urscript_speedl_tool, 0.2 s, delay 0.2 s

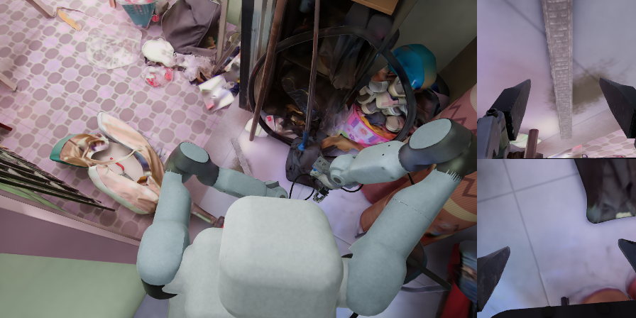R 349 1229 312, 0 100 0, 63 -1 78, 101. L 89 1338 350, -15 92 36, -96 -4 -29, 64. Camera 1427, 1 94 35, 100 -1 0

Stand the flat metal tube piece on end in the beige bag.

speedl(in_tool([0.000, 0.000, 0.000, 0.00, 0.00, 0.00]), a=5) # right
rq_move(0) # right
speedl(in_tool([0.020, 0.006, 0.016, -0.02, 0.00, -0.13]), a=5) # left
rq_move(93) # left
